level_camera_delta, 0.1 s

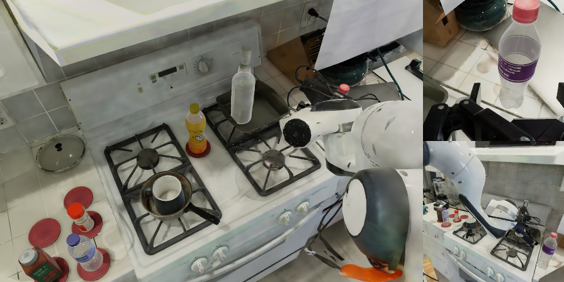R 363 759 700, 49 54 68, 80 2 -60, 86. Camera 959, 0 79 61, 100 0 0

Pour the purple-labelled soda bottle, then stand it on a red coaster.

R512506501498504498499
